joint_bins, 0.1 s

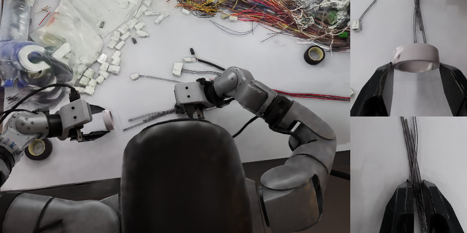R joints -39 -40 45 -5 15 25 54, 230 -14 11, -7 70 -71, 100 8 -1, 12. L joints 106 123 64 8 -59 -34 -43, 211 168 53, 13 -77 -63, -99 -16 0, 49. Camera 41 19 742, 23 -3 -97, -12 -99 0

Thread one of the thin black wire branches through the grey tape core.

128 128 128 128 128 128 128 36 123 127 125 127 129 130 127 20
